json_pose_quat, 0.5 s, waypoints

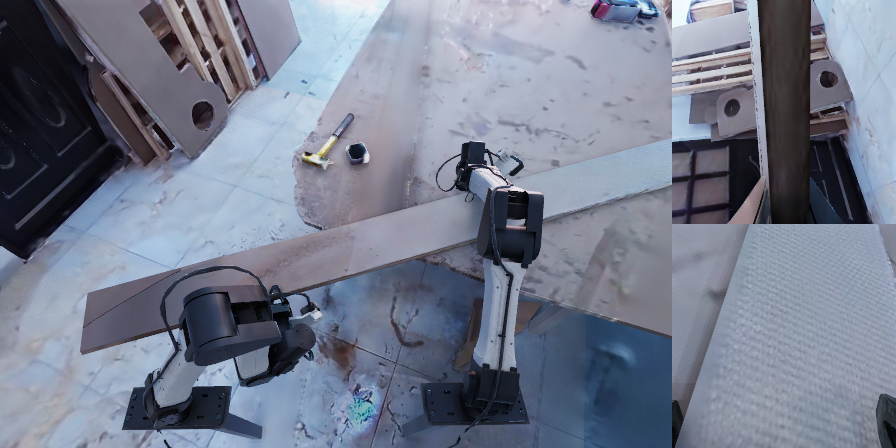R 543 -518 27, 20 -83 -52, -88 -39 26, 98. L 253 124 8, 97 16 -18, -18 -3 -98, 16. Camera -97 -28 837, 55 0 -83, -1 -100 -1
{"right": {"position": [0.543, -0.518, 0.027], "rotation": [0.357, 0.763, -0.424, 0.332], "gripper": 0.098}, "left": {"position": [0.253, 0.124, 0.008], "rotation": [0.488, -0.585, 0.497, -0.415], "gripper": 0.016}}

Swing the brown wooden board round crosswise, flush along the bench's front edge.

{"right": {"position": [0.572, -0.588, 0.046], "rotation": [0.399, 0.720, -0.449, 0.346]}, "left": {"position": [0.253, 0.123, 0.010], "rotation": [0.495, -0.582, 0.495, -0.413], "gripper": 0.009}}
